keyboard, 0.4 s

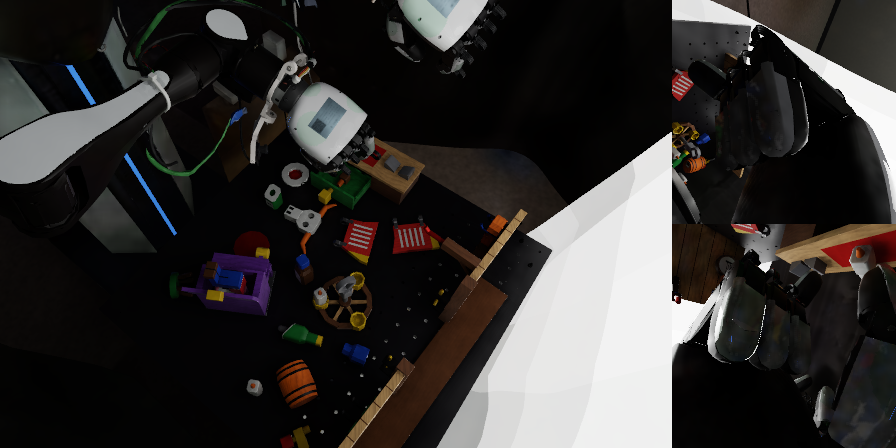R 21 578 457, 58 65 49, -65 1 76, 32, tips 39 100 70, 40 43 76, 24 75 5, 40 72 -8, 55 71 -20. L 131 452 503, -2 100 0, 81 1 -59, 21, tips 19 -95 80, 18 -48 81, 14 -73 18, 31 -74 7, 48 -74 -3. Camera 665, 0 88 48, 100 0 0

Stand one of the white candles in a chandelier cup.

R> d3 f1 w3 e1 x3 L> z6
